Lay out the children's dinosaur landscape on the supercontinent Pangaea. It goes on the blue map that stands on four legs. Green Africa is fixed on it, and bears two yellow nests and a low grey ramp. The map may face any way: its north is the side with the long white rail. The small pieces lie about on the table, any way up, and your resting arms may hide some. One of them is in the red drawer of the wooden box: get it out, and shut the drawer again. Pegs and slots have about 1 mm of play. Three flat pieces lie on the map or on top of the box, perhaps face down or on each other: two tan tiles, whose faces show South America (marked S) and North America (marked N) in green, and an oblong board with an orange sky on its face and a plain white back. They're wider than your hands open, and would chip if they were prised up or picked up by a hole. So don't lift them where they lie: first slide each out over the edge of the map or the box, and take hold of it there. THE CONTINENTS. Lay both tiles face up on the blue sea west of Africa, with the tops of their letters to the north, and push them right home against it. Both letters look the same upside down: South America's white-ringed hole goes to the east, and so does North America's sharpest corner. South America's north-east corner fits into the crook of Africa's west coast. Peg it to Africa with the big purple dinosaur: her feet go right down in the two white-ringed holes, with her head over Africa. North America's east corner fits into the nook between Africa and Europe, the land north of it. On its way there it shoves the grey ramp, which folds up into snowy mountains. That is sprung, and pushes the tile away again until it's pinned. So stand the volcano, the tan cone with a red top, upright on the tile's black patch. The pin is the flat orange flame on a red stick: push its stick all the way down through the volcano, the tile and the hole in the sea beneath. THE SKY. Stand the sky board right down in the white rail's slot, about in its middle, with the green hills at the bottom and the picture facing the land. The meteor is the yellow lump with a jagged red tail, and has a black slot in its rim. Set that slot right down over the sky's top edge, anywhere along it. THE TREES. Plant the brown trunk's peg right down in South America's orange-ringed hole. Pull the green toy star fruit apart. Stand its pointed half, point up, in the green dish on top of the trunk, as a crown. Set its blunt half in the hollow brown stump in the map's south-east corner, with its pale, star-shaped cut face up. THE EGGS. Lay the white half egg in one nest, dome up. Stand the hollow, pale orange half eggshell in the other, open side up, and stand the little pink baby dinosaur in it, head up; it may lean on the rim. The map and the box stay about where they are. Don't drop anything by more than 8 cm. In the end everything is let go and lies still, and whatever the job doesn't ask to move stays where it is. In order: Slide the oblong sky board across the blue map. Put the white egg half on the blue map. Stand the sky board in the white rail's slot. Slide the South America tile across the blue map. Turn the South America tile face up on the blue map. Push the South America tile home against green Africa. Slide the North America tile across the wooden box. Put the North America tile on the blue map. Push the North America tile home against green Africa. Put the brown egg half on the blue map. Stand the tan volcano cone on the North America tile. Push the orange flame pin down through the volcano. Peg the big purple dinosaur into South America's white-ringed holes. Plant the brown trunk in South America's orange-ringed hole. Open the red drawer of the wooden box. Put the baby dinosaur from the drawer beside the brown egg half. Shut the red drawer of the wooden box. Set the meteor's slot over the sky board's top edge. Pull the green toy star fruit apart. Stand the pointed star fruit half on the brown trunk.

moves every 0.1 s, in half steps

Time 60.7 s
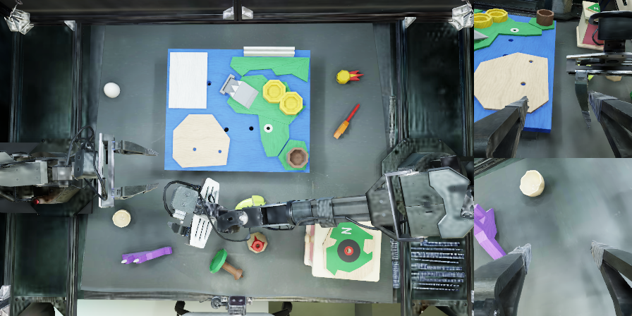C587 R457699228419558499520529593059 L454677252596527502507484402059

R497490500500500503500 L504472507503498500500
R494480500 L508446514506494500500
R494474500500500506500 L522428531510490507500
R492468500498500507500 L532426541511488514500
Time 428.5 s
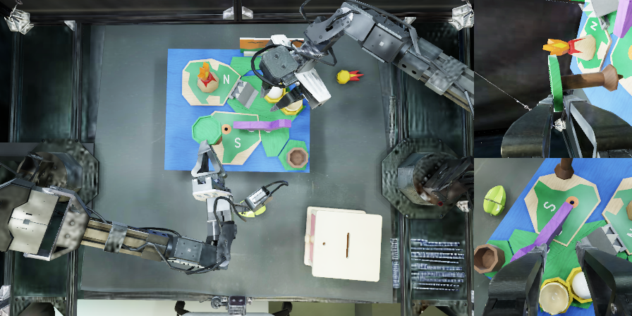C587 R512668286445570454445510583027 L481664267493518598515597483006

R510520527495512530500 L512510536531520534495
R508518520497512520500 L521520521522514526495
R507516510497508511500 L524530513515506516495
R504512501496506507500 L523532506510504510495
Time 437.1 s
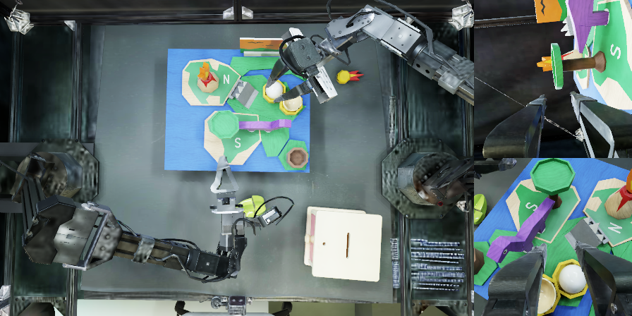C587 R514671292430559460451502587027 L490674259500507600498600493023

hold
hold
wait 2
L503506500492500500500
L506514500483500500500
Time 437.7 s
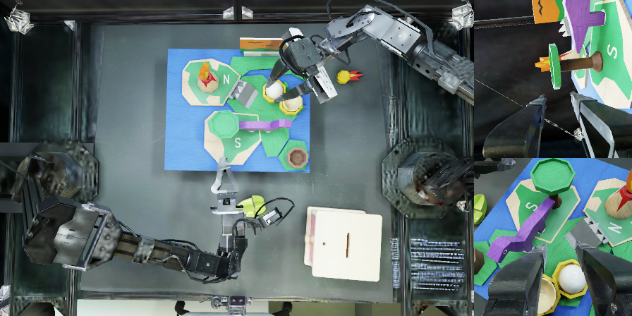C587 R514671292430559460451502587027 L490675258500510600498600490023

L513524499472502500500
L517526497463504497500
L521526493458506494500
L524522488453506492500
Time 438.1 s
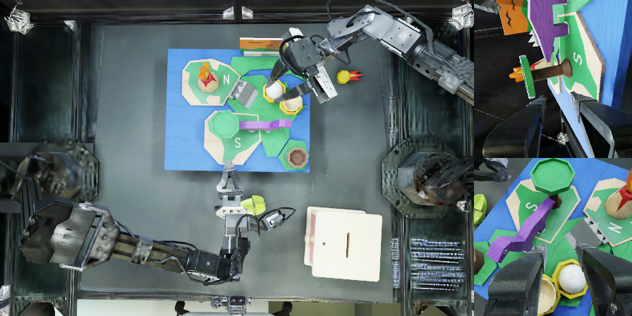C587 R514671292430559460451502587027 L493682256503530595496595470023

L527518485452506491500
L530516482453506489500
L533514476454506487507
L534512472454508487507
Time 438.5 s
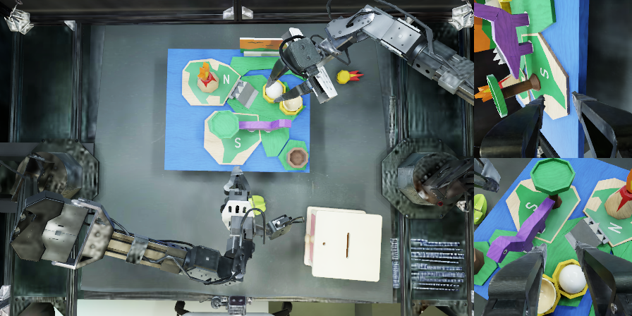C587 R514671292430559460451502587027 L498688251508554584497584446027

L537508467452508485507
L540504461452510482500
L543502458452510482505
L544500454455512482500
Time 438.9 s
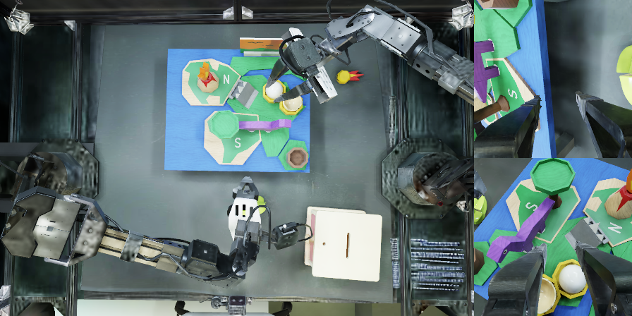C587 R514671292430559460451502587027 L503692244516572567497569427034

L546496450455510480505
L549494447455510480500
L550490443455512477506
L552484441455512477505
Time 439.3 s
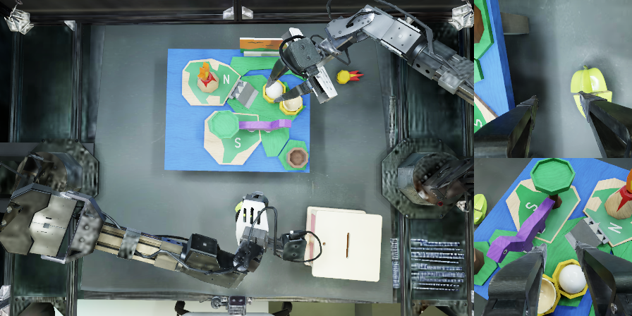C587 R514671292430559460451502587027 L511695232528586543496545411041

L553478440455512474506
L555474441457510473500
L557468441457508470500
L560462441457508470500
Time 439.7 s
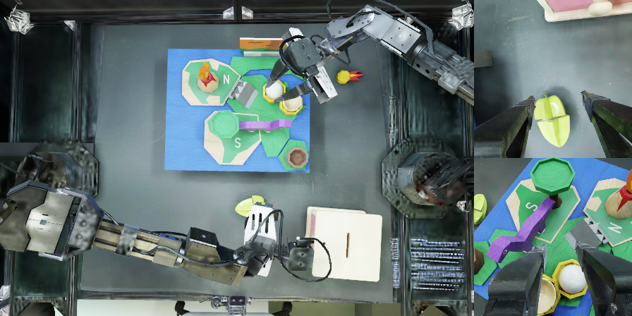C587 R514671292430559460451502587027 L519695221541589519495523403045

L560456447459506470500
L559456457465504473500
L551460467471504476500
L536468482482502481500
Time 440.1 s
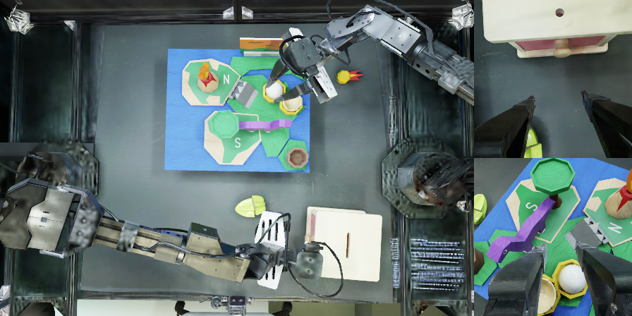C587 R514671292430559460451502587027 L526692213552585501493505400045

L530486493489500489500
L528496498492500491500
L528504500493500493500
L525506503494500494500
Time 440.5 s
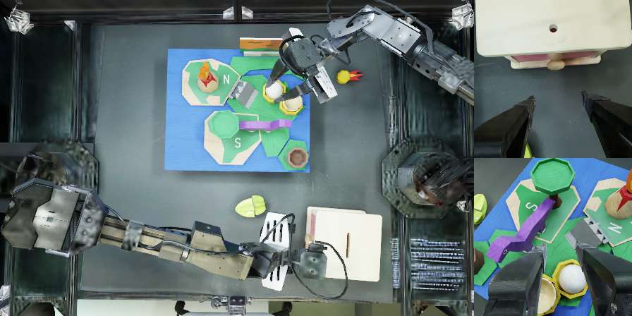C587 R514671292430559460451502587027 L530693211555584497493502400045

L523504503497500494500
L523500503496498493500
L523502503496498493500
L523502503494500494500
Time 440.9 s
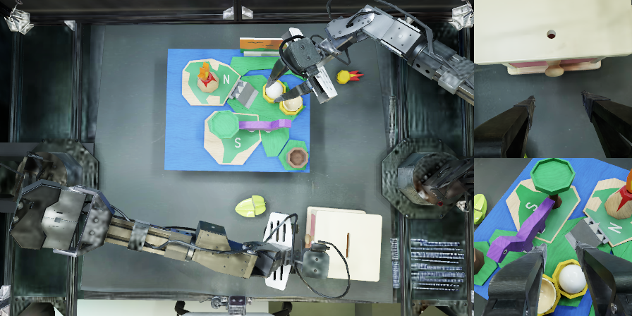C587 R514671292430559460451502587027 L532695210556583496493501400045

L520496506496498496500
L515494507
L511490509
L508490506
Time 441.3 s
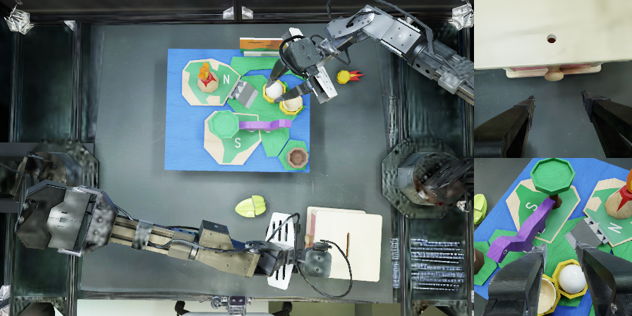C587 R514671292430559460451502587027 L533695210556583496493500400045

L508490506
L510490507
L508490506
L506492503
L501496501
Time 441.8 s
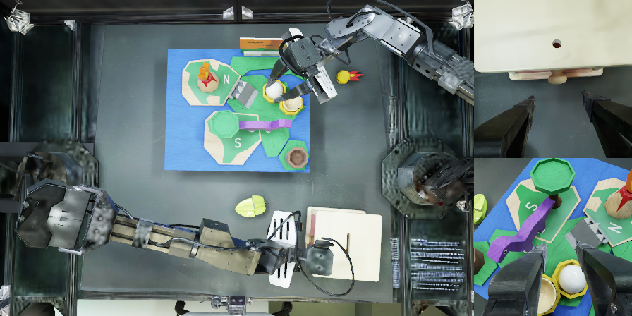C587 R514671292430559460451502587027 L534695211557582496494499400045

hold
hold
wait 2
L511516500
L517528497
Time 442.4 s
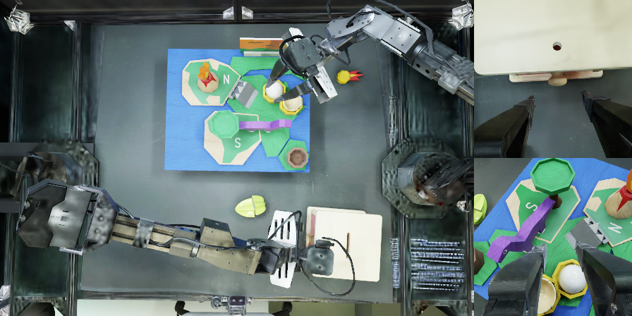C587 R514671292430559460451502587027 L535695211557582496494499400045

L518532499
L518530499
L517526497
L516526499501502499500
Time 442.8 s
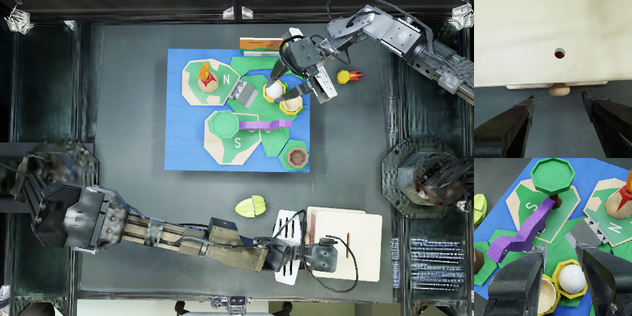C587 R514671292430559460451502587027 L537699211557582496494499400045

L511518497
L510516499
L511514500
L513518502
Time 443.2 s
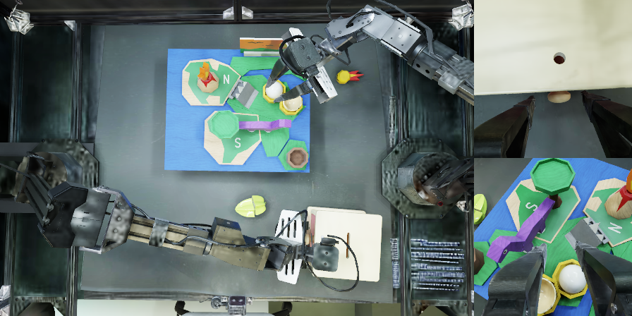C587 R514671292430559460451502587027 L539702211558581495494499400045

L513518499
L511514500
L507508499
L503506497
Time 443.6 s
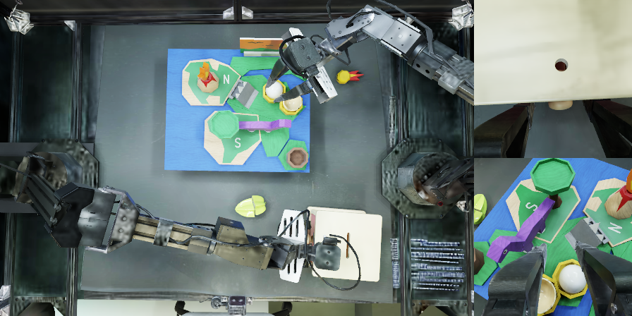C587 R514671292430559460451502587027 L540704211558581496494499400045

L501504501500502500464
L501504501500502500464
L500504500501500501476
L499504501501500501490
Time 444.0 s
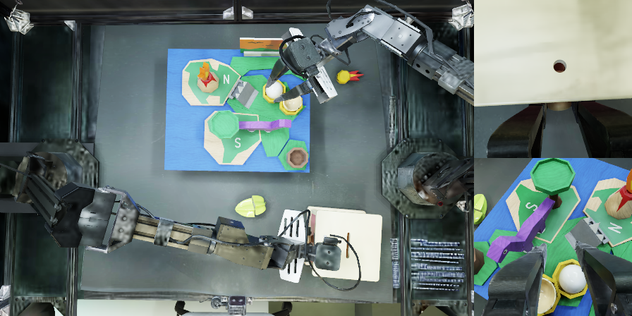C587 R514671292430559460451502587027 L541704211558581495493499400020

L500504500501500501490
L500504500501500501490
hold
hold
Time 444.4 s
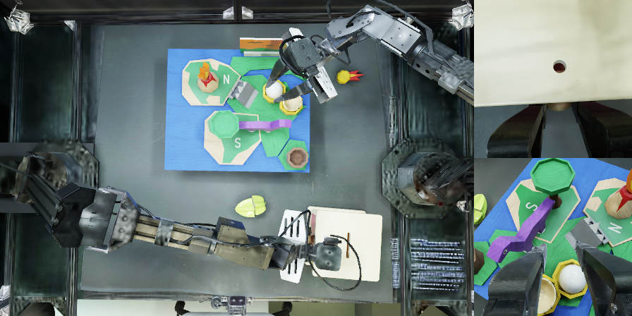C587 R514671292430559460451502587027 L541704211558582495493499400020

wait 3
L499504499
hold
L486502503
L475502502
L455502502
L441504505
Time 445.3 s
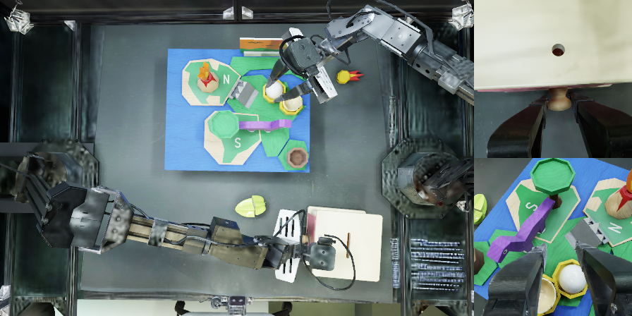C587 R514671292430559460451502587027 L538704211559581496493500400020

L433502506
L432504505
L432504505501498501490
L438502505504498501490
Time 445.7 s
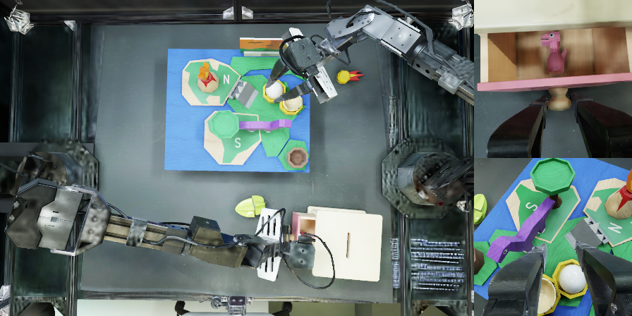C587 R514671292430559460451502587027 L527704212559581496494500400020

L453502504
L459504504
L460502502
L460504502
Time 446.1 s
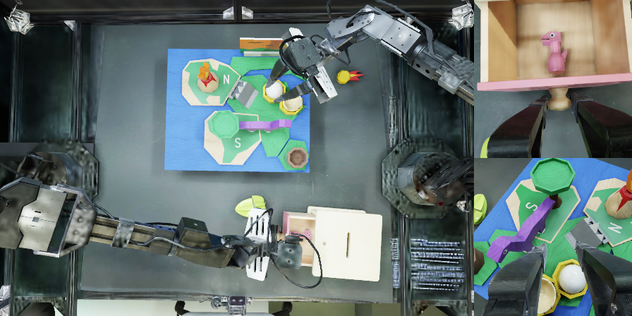C587 R514671292430559460451502587027 L522704212559581497494501400020

L466502502
L472502502
L472502502
L472502502
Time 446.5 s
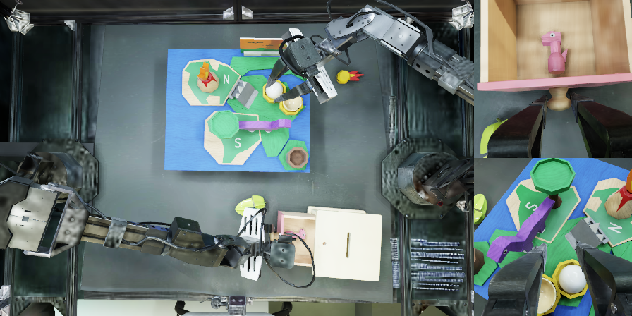C587 R514671292430559460451502587027 L519704212559581497494501400020

L472502502
L475504502
L480504503
L486502503
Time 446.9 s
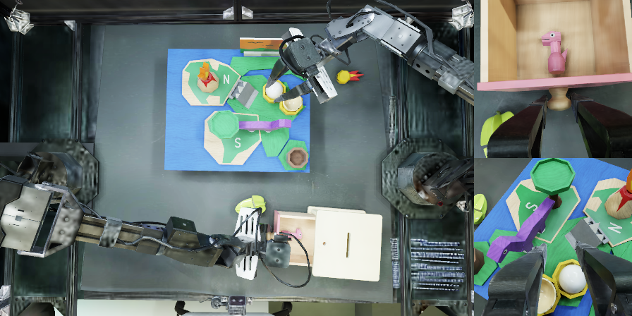C587 R514671292430559460451502587027 L517704212559581497494501400020

L487502501
L487502501
L487502501
L492502500
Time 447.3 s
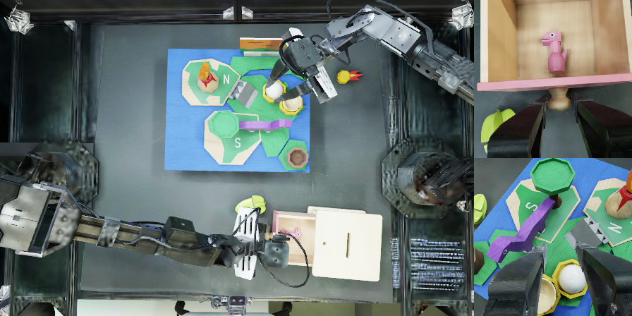C587 R514671292430559460451502587027 L516704212559581497494501400020

L494502500
L496502499
hold
hold
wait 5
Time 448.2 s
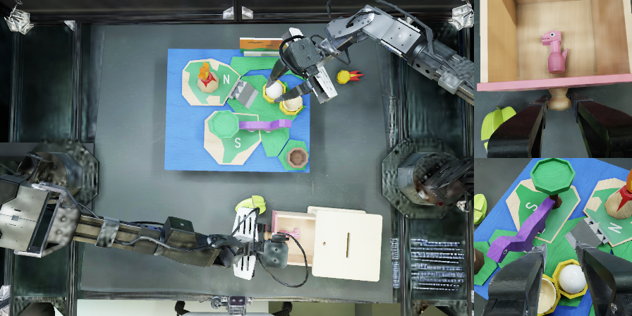C587 R514671292430559460451502587027 L515704213558581497494501400020

L501500501500500500519
L500500500500500500519
L501498499499500499514
L504496499
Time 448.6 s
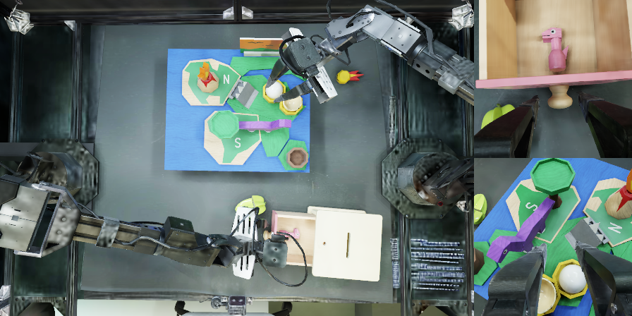C587 R514671292430559460451502587027 L515705213558582498494501400037

L503498497
L504498499
L503496500
L492482500
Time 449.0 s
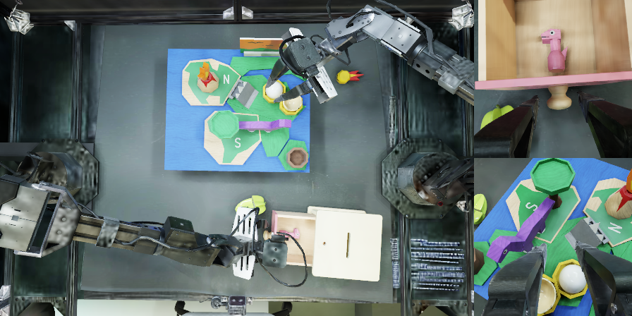C587 R514671292430559460451502587027 L515705213558582497494501400037

L482470501
L472452500
L466442500
L475456497
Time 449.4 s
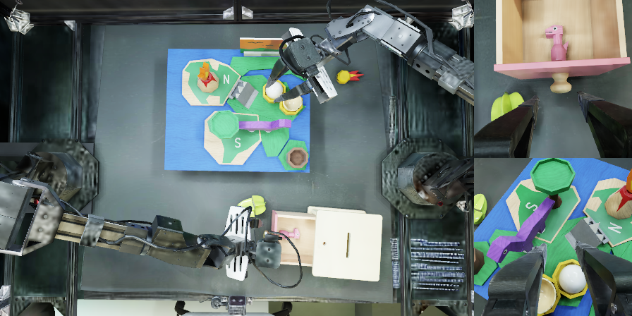C587 R514671292430559460451502587027 L511698214558581498495501400037

L487476496
L494490497
L496494499
L497494497
L497494497
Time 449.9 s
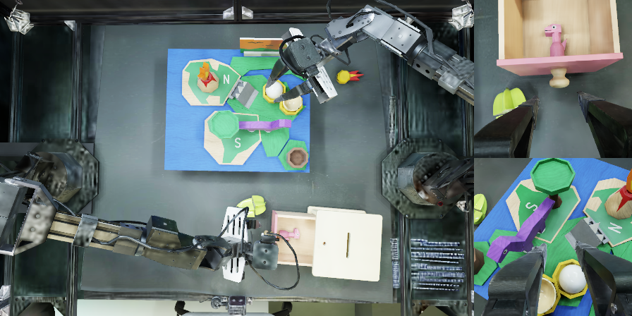C587 R514671292430559460451502587027 L510697213558581498495501400037

L500494497
L499496499
hold
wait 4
R497480491503494500500 L500490500
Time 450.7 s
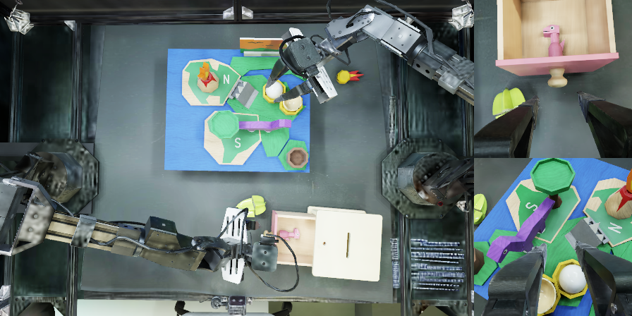C587 R514671292430559460451502587027 L510696213558581497494501400037

R496462484506492500500 L497484500
R492458463514478500500 L496478501
R487462440520466500500 L497478503
R487472429523460500500 L499474501
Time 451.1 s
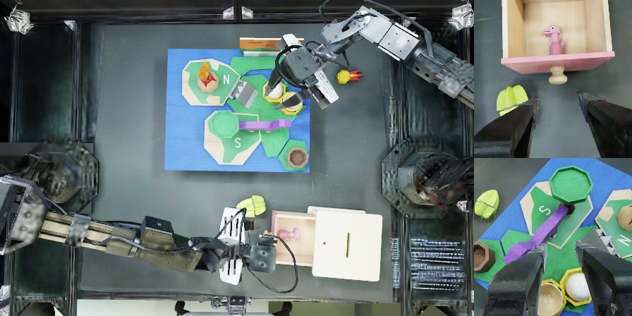C587 R513668285438563454440498580027 L508693213558582498494501400037

R490480429524458502500 L500474500
R492484432525458503500 L500466500499500496500
R495484435525458503500 L501458499497500494500
R497486433524458505500 L500454500499500493500
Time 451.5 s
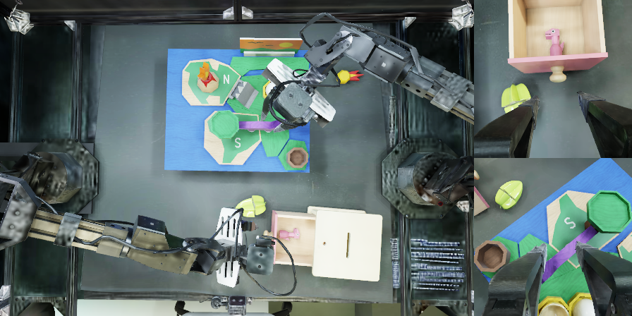C587 R513668273451570448422490561027 L507688214559581497494501400037

R498486435524456505500 L499456501497498494500
R501486438524456505500 L497458500497500494500
R504488438523456506500 L496458501497500494500
R505490439523458506500 L497458503499500493500
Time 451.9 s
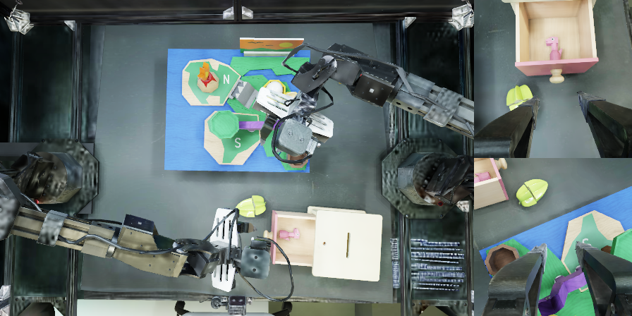C587 R513669262464576445409484537027 L506680214562578496494499400037

R505490442523458506500 L494458503497500491500
R506490444523458506500 L494460506497500491500
R509490444523458506500 L494462506497498491500
R511492445521458507500 L494464506497498491500
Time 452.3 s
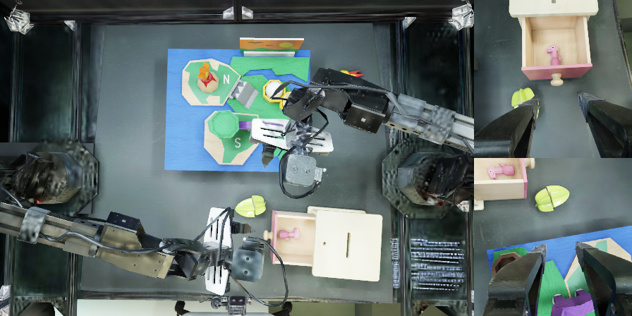C587 R515670253476581447403480515027 L505673214566575495494498400037

R509492446521456507500 L491466506497500491500
R511494451521456507505 L493466504497500491500
R512494449521458507505 L491466506497500491500
R515498452521458507500 L491466506497498491500
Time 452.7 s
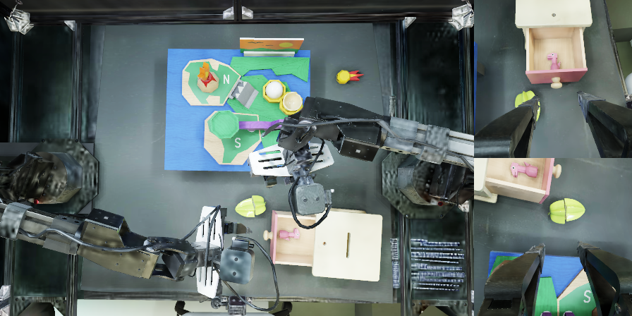C587 R518671244488586451403479487031 L503666215570571494494497400037

R515498452521456507500 L491466506497498491500
R515496455521456507500 L491468506497500491500
R513498456520458506500 L491468506497500491500
R515498458518458507500 L490468507496500490500
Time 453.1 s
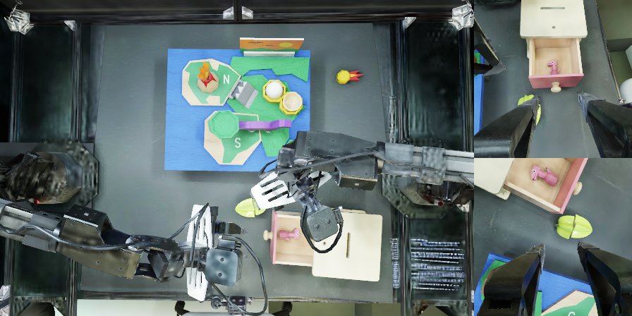C587 R521673234499592460412481457032 L501658216575566492494495400037

R516500459518456507500 L491470508496498490500
R516502459520456509500 L491470508497498491500
R516504459520456509500 L491470508497498491500
R516506462518456507500 L490472510497500491500
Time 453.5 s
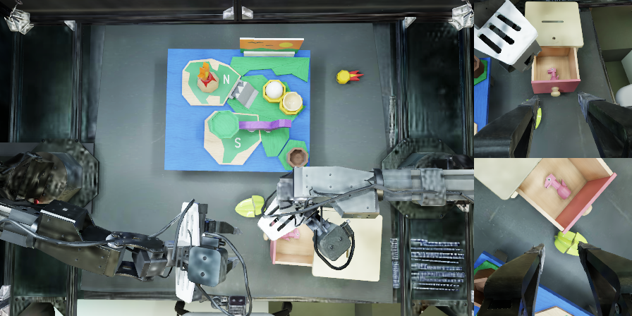C587 R525675227506595471427484434032 L498650217579561491494493400037

R517506463520456506500 L489472508496500493500
R519508465520456506500 L490474510496498493500
R520510466520456506500 L489474508497498491500
R519512468517456506500 L490476510497498491500
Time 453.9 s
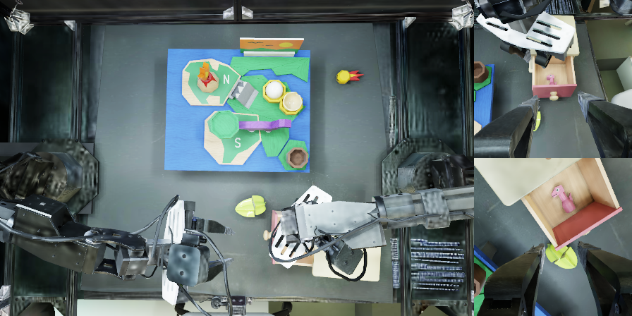C587 R528677221509598483447490416032 L495643218583555489493491401037

R520516469518456504500 L490476510497500491500
R522518471518456504500 L491480508497500494500
R522520471518456504500 L493484507497500494500
R522528471518458504500 L494488508499498496500
